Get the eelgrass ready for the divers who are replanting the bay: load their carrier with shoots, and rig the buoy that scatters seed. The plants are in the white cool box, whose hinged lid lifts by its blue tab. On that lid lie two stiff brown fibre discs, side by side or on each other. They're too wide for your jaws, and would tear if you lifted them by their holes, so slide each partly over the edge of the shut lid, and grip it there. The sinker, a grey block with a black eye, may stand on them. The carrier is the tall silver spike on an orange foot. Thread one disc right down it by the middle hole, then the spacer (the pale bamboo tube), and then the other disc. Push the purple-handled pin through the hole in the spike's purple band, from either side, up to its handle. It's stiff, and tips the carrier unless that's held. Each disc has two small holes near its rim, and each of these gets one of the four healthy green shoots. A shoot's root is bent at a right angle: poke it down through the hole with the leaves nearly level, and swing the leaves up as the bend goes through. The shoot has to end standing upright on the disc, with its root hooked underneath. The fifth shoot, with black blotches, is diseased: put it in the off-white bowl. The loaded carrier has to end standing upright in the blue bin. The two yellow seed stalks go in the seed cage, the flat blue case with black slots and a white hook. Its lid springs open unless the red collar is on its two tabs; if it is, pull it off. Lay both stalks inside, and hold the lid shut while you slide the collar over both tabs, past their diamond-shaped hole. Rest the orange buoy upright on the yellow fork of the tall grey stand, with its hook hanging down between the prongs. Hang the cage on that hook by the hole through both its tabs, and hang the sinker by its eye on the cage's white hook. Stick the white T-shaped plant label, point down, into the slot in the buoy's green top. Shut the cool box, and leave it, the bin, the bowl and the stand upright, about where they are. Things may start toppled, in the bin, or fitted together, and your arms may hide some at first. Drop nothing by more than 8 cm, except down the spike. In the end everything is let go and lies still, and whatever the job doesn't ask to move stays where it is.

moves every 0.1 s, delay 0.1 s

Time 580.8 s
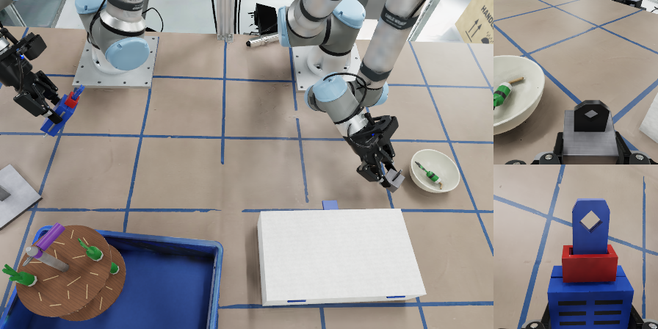C560 R392669379550582473511463408063 L610689346564556447436500423045

R453482513506539485490
R463485511504531488490
R474489508503522491490
R483493505502514495490
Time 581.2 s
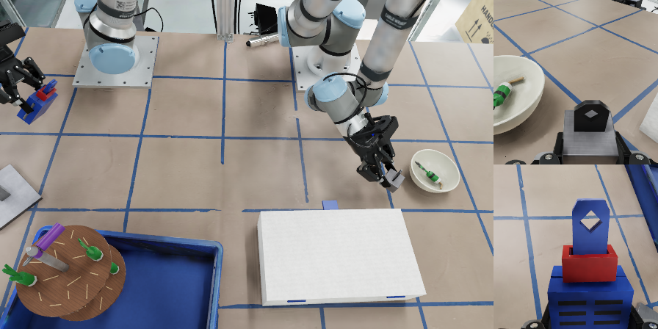C560 R380665382549577460475468408063 L610689346564556447436500423045

R490496503501508497490
R495497502501504499490
R497498501
hold
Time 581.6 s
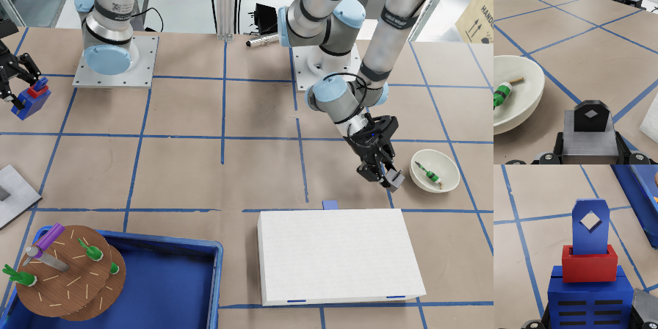C560 R377664383548576457466470411063 L610689346564556447436500423045

hold
R497496495500505496490
R488486484500515486490
R475473469500528473490
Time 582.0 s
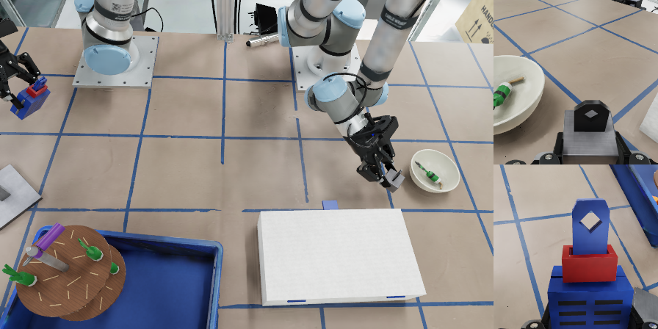C560 R377663383548576456464471411063 L610689346564556447436500423045

R461462457500539462490
R450457454501544456490
R452462460501539460490
R463473472501528471490
